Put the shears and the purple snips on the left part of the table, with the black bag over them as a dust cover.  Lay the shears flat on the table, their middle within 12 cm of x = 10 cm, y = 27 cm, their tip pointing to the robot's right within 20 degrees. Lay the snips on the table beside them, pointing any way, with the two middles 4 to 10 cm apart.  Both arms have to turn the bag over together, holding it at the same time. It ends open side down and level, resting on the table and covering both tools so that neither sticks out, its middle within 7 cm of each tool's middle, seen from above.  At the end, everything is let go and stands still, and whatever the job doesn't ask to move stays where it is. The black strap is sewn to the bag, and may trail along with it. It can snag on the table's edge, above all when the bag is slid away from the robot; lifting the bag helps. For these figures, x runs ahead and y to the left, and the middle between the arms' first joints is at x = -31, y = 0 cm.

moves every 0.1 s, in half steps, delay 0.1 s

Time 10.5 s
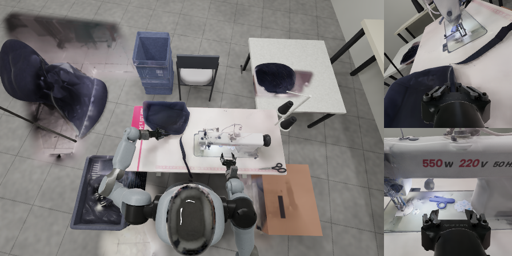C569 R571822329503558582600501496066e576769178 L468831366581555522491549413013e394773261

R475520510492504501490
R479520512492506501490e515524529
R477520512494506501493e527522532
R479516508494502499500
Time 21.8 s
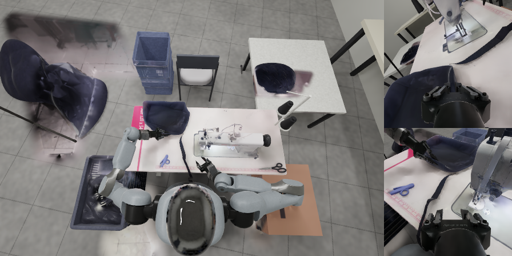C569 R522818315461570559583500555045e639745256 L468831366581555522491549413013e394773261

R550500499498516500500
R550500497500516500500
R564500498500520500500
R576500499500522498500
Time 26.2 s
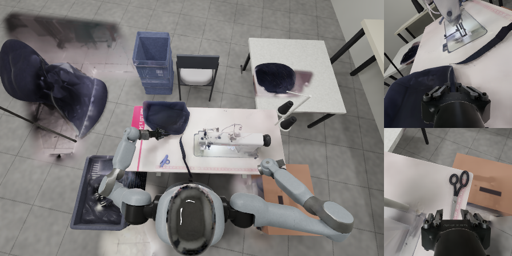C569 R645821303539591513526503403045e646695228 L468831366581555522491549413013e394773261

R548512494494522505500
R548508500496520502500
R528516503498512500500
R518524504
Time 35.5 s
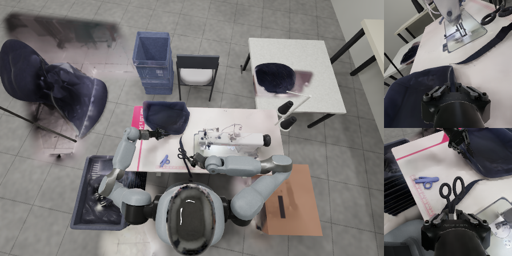C569 R501818316452583528552501586019e625741290 L468831366581555522491549413013e394773261

R432510522502478502490e447478573
R434512528504480502490e441472574
R434514526504478500490
R434516526502478500490
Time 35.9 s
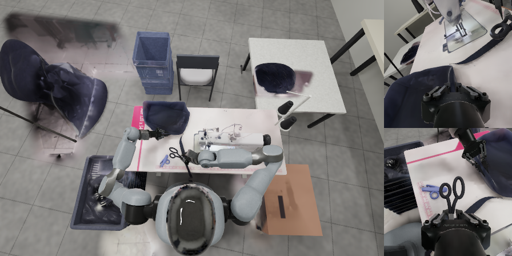C569 R486820319447582521538501593019e615738302 L468831366581555522491549413013e394773261

R456512520502488500490
R458512522502488500490e448466547
R444514519500482500490e433454558
R433514530504480500490
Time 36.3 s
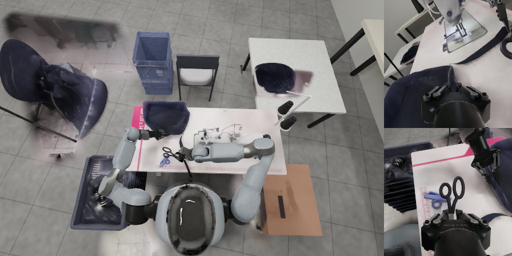C569 R475822322444581514526502596019e605735311 L468831366581555522491549413013e394773261

R458512524502488500490
R458516520502488500490e441468534
R444520523502484500490e425464539
R438520524502482500490
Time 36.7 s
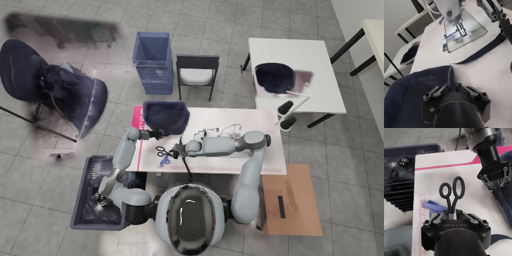C569 R464824326441581508515501599019e592730319 L468831366581555522491549413013e394773261

R448534525502488500490
R456550518502492500490
R472554507
R488550501
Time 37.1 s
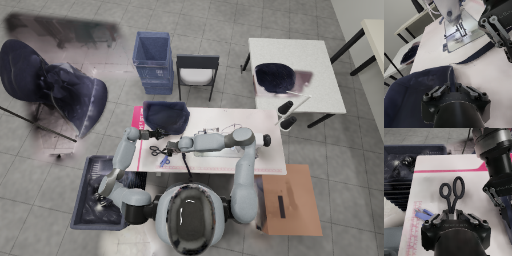C569 R453830329440580504507500600019e580730323 L468831366581555522491549413013e394773261

R498534502
R500522500
R500510500500500498519
R500508498500500498519
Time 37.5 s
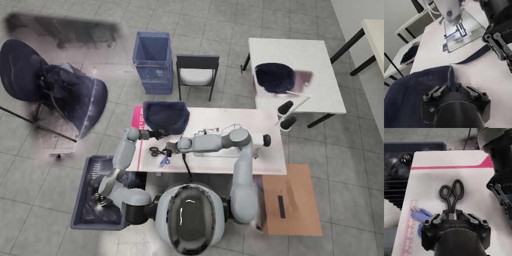C569 R452836330441580504507500600019e577733323 L468831366581555522491549413013e394773261

R500504498500500500517
R502504498500500500506
R502504498
R502506498
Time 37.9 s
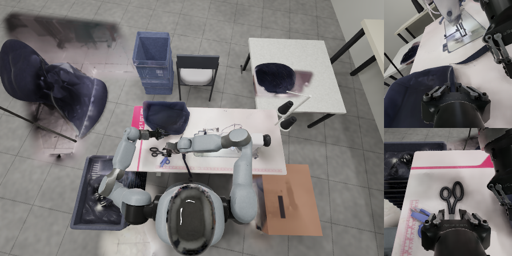C569 R452836330441580504506500600037e576733323 L468831366581555522491549413013e394773261

R502504498
hold
R512476499
R524452494
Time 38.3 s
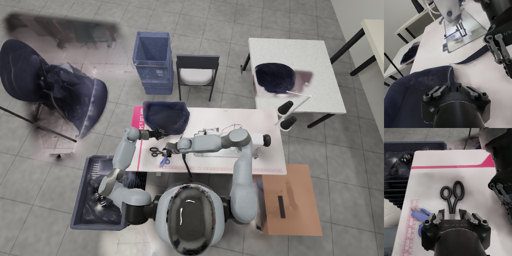C569 R453836329441581504506500600037e577732323 L468831366581555522491549413013e394773261

R526434496
R525432492
R514458495e516464502
R502482498e500478504
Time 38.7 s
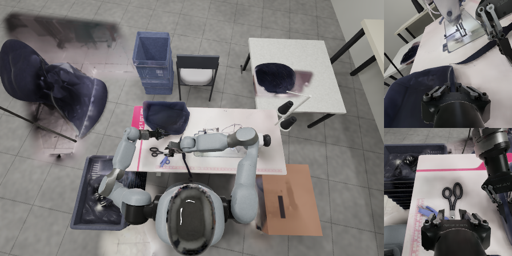C569 R458825328441581504507500600037e583726323 L468831366581555522491549413013e394773261

hold
hold
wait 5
R515476491489506507500
R529450483475512514500
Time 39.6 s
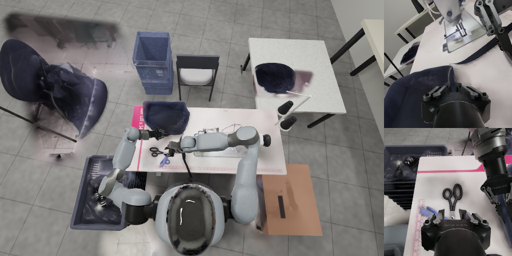C569 R458823327440580503507502600037e585724323 L468831366581555522491549413013e394773261

R526460494483510510500
R524458494485510511500
R528446481475512516500e558474478
R528460493483510510500e541470486
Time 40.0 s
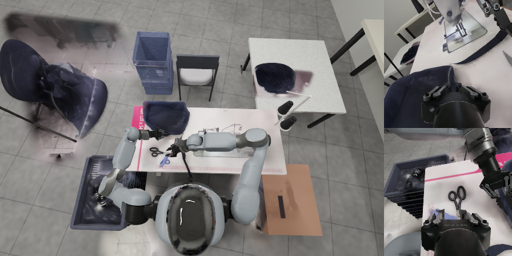C569 R463814324433574496514518597037e595722319 L468831366581555522491549413013e394773261

R527460491485510509500
R530448481475512514500
R527462491483510512500
R525458492483510512500 L496472500
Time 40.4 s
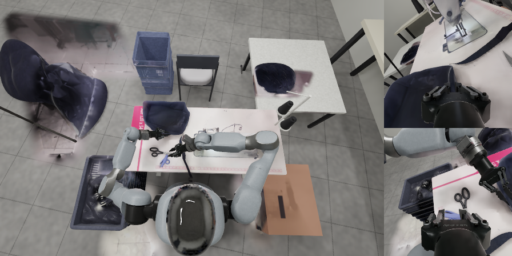C569 R469806321427567491519533592037e606719314 L468831366581555522491549413013e393773261

R530442481475512516500e557488463 L494444501
R539434484472516519500 L495420490502502502490
R541436482471516517500 L502416476500506502490
R540436480471516517500 L510410455502510500490
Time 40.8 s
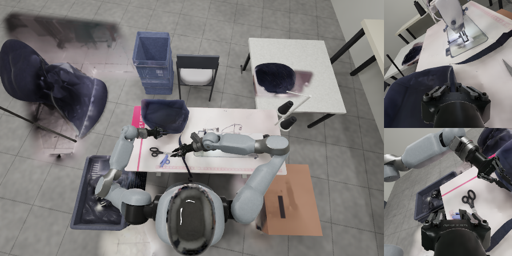C569 R475794318418556487522551583037e617717307 L467820364581555521490548413013e390770259

R538434480472516519500 L513406443502510500490
R540434480472516519500 L514406432502510502490
R540436480472514519500 L516404432502512502490
R542438480472514519500 L518404432502512502490e450436479
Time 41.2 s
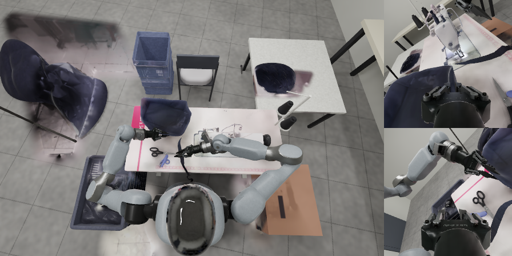C569 R483780314410542486523570567037e629716295 L469801353582555516484548414013e382762254

R545440484471516517500 L516404434502512502490e450426481
R546452494475514514505 L513422441502510504490
R546460502479510512505 L511436449502510502490
R547468508481510510500 L510442453502508502490
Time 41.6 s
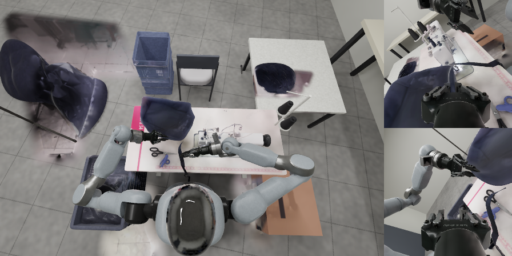C569 R491769311405529488519584550039e637715282 L472784341582556511478549416013e374750250

R533480507489508507500 L506462473e477454494
R537480513489506507508 L507460471500506500490e478450496
R552474515483508510507 L506452461498506500490
R563474528483512510505 L508442459502506502490
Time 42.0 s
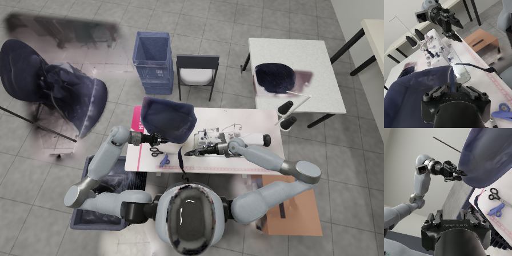C569 R499763312403521490515590540045e641714274 L473774334582556508474549417013e370742249

R542484520489508507500 L505464471
R544484520489508507508 L509462469500506502490e487458495
R556476521483508510508 L511452463498508502490e486450497
R569474530481512510506 L512440461502508502490
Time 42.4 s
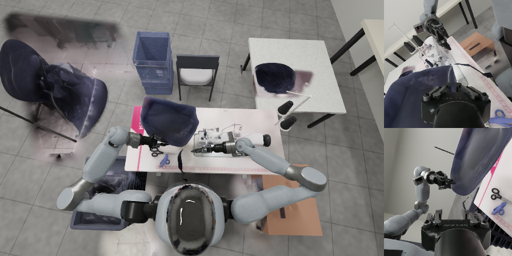C569 R509758316401514493511595529052e644713266 L475765327582557505471549418013e367734247

R544486522488508505500 L508466473
R544486520488508505508 L514466473500504502490
R554474521485510509508e507486469 L521454466500506502490e490456505
R565474528485512509506e506466475 L525444464502510502490e489446507
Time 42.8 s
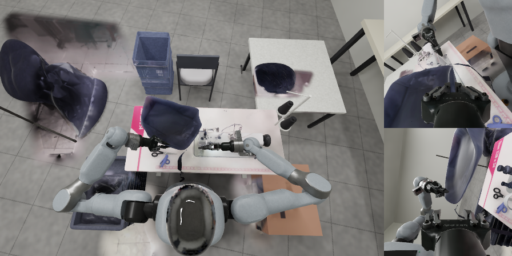C569 R519754320400507498507598518059e646712259 L478755321582557502467549419013e366729247

R546484520489508507500 L516466474500506502490
R538488519490506505508 L512472481500504500490
R536488515490504505508 L512470481500504500490
R534490515492504503506 L510472483e494462501
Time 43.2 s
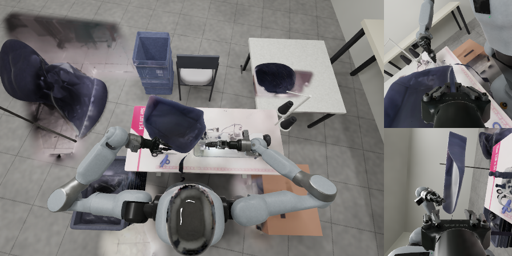C569 R528750323400501503501600509067e646705256 L481748315582558498464549421013e364723248

R527492512492504503500 L509478487502502502490e496466500
R521492508494504503500 L509484487
R517494506496504502500 L507486491500502500490
R515494507 L505488493
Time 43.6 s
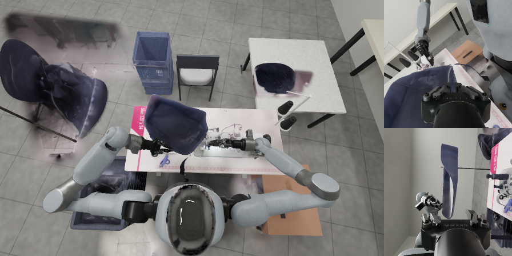C569 R532748325400499505499600504070e645698257 L483743312581558497462549422013e364717248

R515496507496502500500e493472513 L504490496500502500490
R513496507e492468517 L503490494
R513498505496502500500 L504490496
R513496505 L504490496502502500490
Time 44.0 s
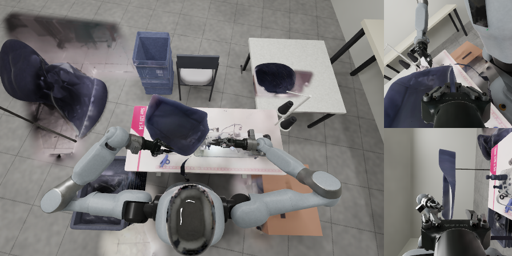C569 R534746326400498507498600502070e644694259 L484741311581558496461549422013e364715248

R508498503e492476517 L502492498
R504498504e490476519 L502496500
R502504502
R502500504
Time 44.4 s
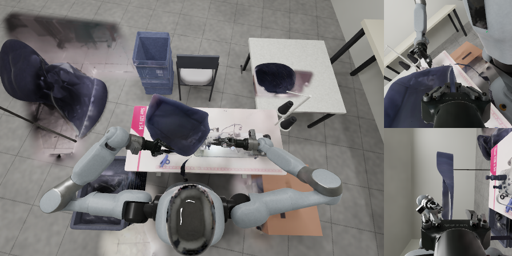C569 R536746326400498507498600501070e643691260 L485740310581558496460550423013e363714248

R502500502
hold
hold
hold
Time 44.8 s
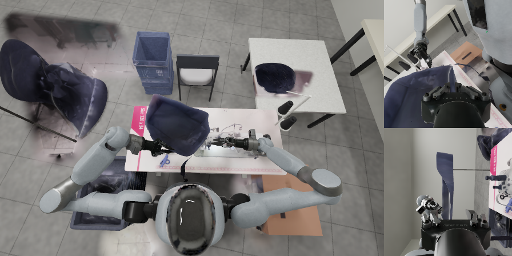C569 R536746326400498507498600501070e643690261 L485740310581558496460550423013e363713248

hold
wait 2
R470502505500498502500
R441502510502498504500
R450502503
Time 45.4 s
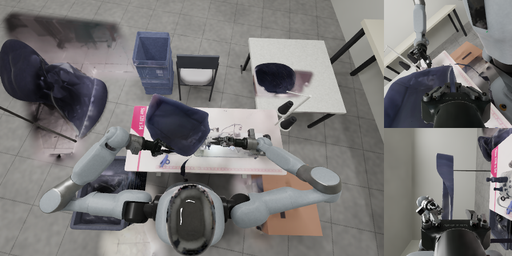C569 R533746328400497508497600502070e642689264 L485740310581558496460550423013e363713248

R453502496498496500490e469468557
R446500503498498500490e464464562
R441502495500496498483
R449502495500498500488
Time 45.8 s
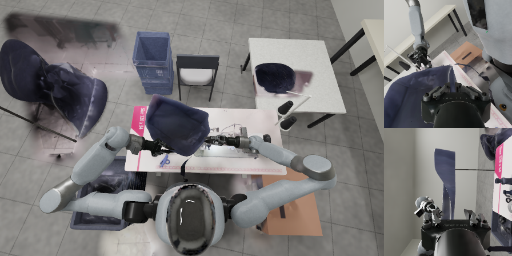C569 R523746329400496507496600502061e637685275 L485740310581558496460550423013e363713248

R463500495498500500492
R477500494e482486524
R490500497500498500460e486488517
R494500497500498500460
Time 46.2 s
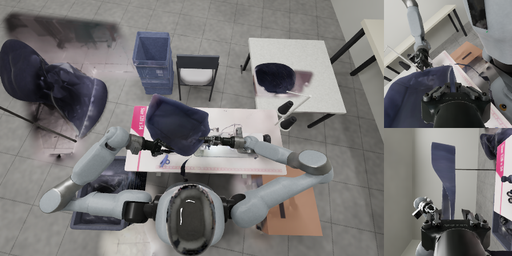C569 R517746329400496507496600502046e634683280 L485740310581558496460550423013e363713248

R498500500500500500460
R498502498500500500479
R500502498500500500490
R500502500500500500490
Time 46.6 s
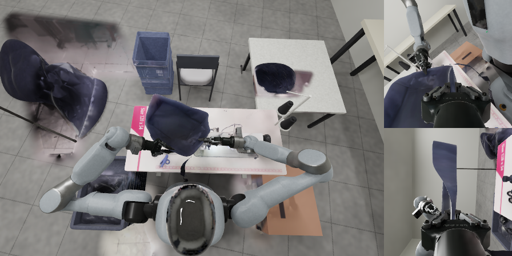C569 R516746329400496506496600502011e633683281 L485740310581558496460550423013e364715248

R500502500500500500490
R500498520516498499490 L501510516516498499490
R502494540532498495490 L503520534532498495490
R504492548538498494490 L506522542538496494490
R504490548540496496490 L506522544540496494490
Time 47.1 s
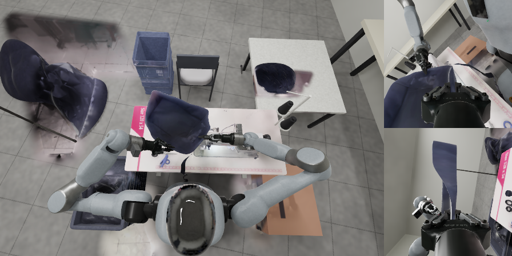C569 R517745334400497505498599517011e632683283 L485743315582557505462561431013e365726247

R502490548540498496490 L506522546540498494490
R502490548538498496490 L504520548538498494490e518556474
R502490546538498496490 L505518550538498494490e518546476
R502488546538500496490e497512510 L505518552538500494490
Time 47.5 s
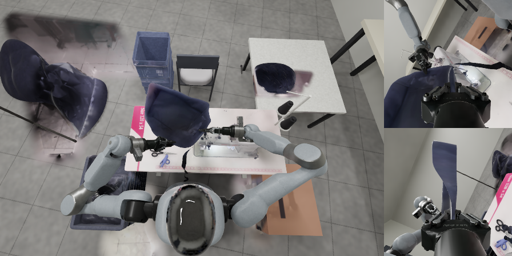C569 R517743344400499503501590544011e630683287 L486748325584550522465580451013e370742243

R502488544538500496490e503516506 L505518552536500495490
R502488542538500496490 L503516552536500495490
R502486538538500496490 L503514552536500495490
R501486536538502496490 L503514552536502495490
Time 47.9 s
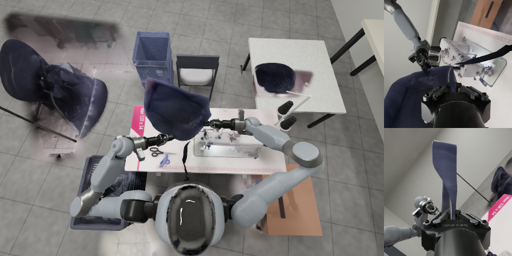C569 R518741353400501504503574568011e629685289 L486751336585540534467591476013e375753239

R501486534538502496490 L503510554536502495490
R501484534538502496490 L503510554536502495490
R501482530538502496490e506510497 L503506552536502495490e538546500
R500482526536502497490e508512495 L503506552536502495490e533538505
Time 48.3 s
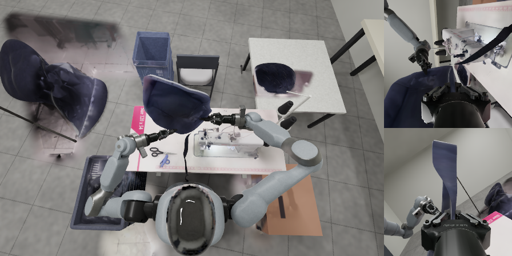C569 R518738360400502506506552585011e628685290 L487753347587527542469595503013e384766238

R500482522536504497490 L502504548536502495490
R502482520536504497490 L502502548533502493490
R501480514538502494490 L502498546533504493490e496496520
R501480512538502494490 L504496544534504495490e502502524
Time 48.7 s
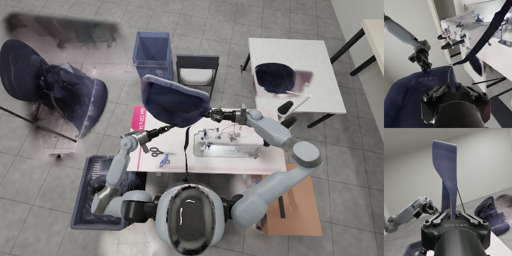C569 R518735364400503509510527596011e629686289 L487753356588513545472592529013e389772240

R501478508538504494490e512506483 L504494540536502495490
R500478504536504497490e518510480 L504492538535502493490
R500474498536502497490 L505488536535504493490e491490535
R502478496536502497490 L505486534535504493490e474472541
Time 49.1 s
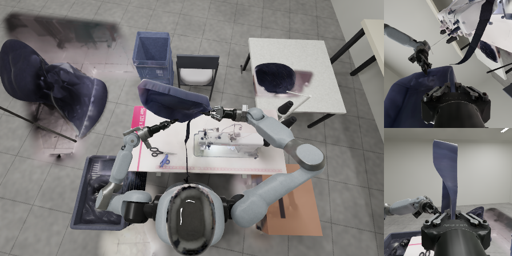C569 R519731366401504513513500599011e631686286 L488752364590497544476581553013e392774245

R501478490538502494490 L505484528536502495490
R501482488536504495490e525518468 L504486524535502493490
R501478484536502495490e529528463 L504480522535502493490e512506537
R500476480536502497490 L506478520535502493490e512504541
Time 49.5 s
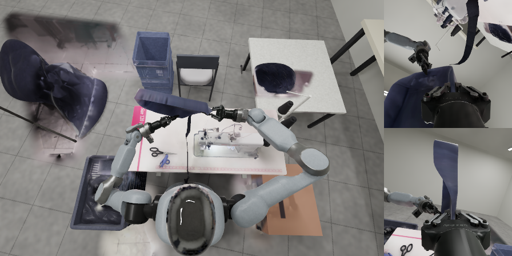C569 R519727365401505516514472595011e634687282 L489749369590482539481565573012e391773253

R500476476536502497490 L503472514538502494490
R500476474536502495490 L505472512537502492490
R499476470538500494490e526536459 L505470508537500492490
R501478468538500494490e528548457 L504468504537500492490
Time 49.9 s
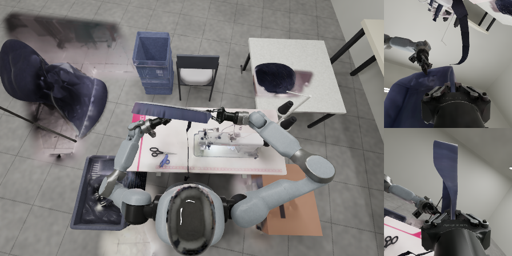C569 R519722360402504519514447584011e638689275 L491743371590469531485543589012e395774261

R501478464536500497490 L504464498538500494490
R498476462536500497490 L502462496538500494490
R498476460538500496490 L499460490537500492490
R498476456538500494490e518536458 L499458486537498492490
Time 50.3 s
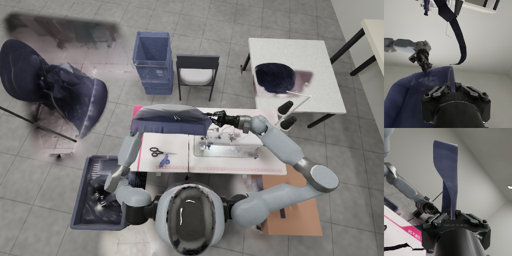C569 R519718353402502520512426566011e643696267 L491736370589459520487518597012e400776267

R498476454538498494490e518540456 L498456482538498494490
R498476454538498496490 L498454480540498494490
R498478452538498496490 L496452474540496494490
R497478450538498496490 L495452470538496494490e500492518
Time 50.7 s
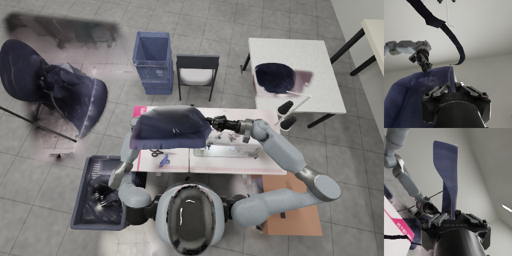C569 R518714344402501519508410543011e645702259 L491727365587451508486491599012e404777272

R495478448538496498490 L493448467538496496490e492486517
R495478448538496498490 L492448463540496496490
R497486468522498498490 L494468478524498498534
R501494488506500499490 L497488494506498499534
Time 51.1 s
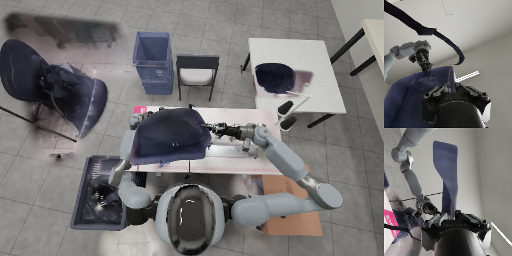C569 R517710335401498517505402518011e647705252 L490718358586448496484466593014e404776275

L500498502500498498528
R500496500 L502502500500500500510
hold
hold
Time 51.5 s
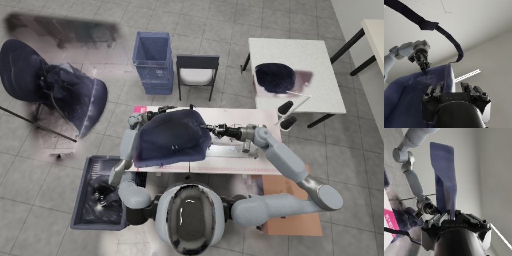C569 R517710334401498516505402517011e647705251 L490717358585448496483465592044e404776275

hold
hold
L482522500
L464540501
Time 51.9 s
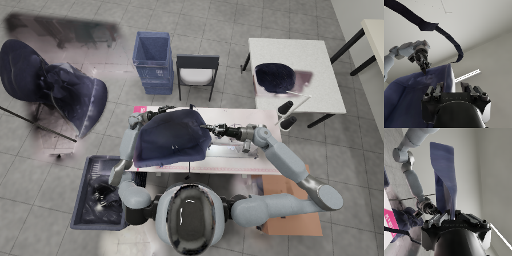C569 R517710334401498517505402517011e647705251 L489718358585448495483464592044e404776275

L459548508
L474530506e483492494
L480524504e484490496
L480524504
